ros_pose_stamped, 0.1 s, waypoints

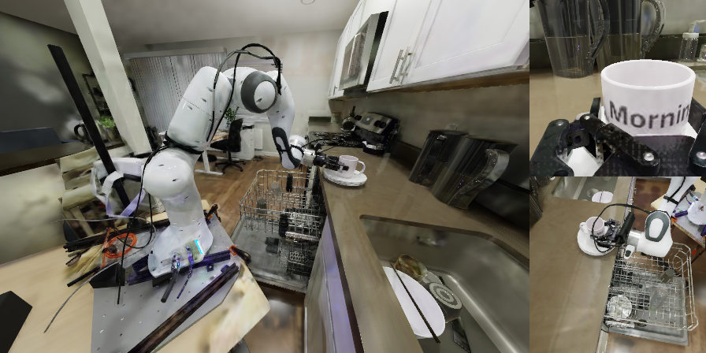R 733 -185 82, 49 -87 -4, -87 -49 0, 88. Camera -19 -501 362, 53 72 -45, 81 -58 1
pose: {position: {x: 0.7330, y: -0.1851, z: 0.0823}, orientation: {x: 0.623, y: -0.364, z: 0.599, w: 0.347}}
gripper: {position: 0.0882}

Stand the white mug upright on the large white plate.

pose: {position: {x: 0.7313, y: -0.1872, z: 0.1113}, orientation: {x: 0.620, y: -0.365, z: 0.598, w: 0.353}}
gripper: {position: 0.0888}
